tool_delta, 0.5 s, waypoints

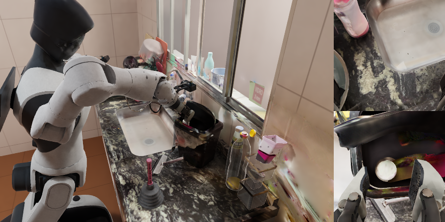R 88 553 929, 52 75 42, 63 0 -78, 51. L -356 594 1444, 85 53 3, 3 0 -100, 121. Camera 932, 0 50 87, 100 0 0

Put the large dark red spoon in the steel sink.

R451442459495488507501 L605473592541536488500
